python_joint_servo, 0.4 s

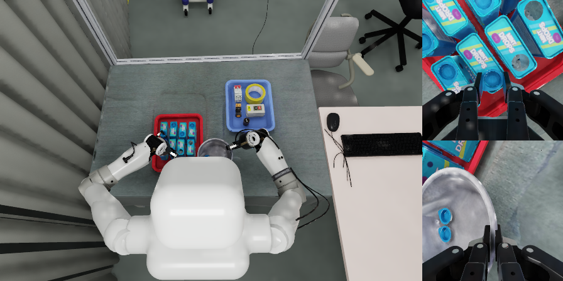R joints -29 -21 34 -79 24 -6 72, 401 -119 94, 7 57 -82, 48 -74 -48, 8. L joints -41 37 -63 -100 -36 18 -71, 384 160 107, 23 -16 -96, -58 -82 0, 30. Camera -16 -39 1252, 36 1 -93, -1 -100 -1
right.servo_j([-0.508, -0.372, 0.588, -1.375, 0.422, -0.108, 1.256])
right.gripper.move(0.008)
left.servo_j([-0.724, 0.646, -1.094, -1.752, -0.630, 0.308, -1.243])
left.gripper.move(0.030)

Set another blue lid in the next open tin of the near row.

right.gripper.move(0.000)
left.servo_j([-0.723, 0.646, -1.093, -1.752, -0.631, 0.309, -1.243])
left.gripper.move(0.045)
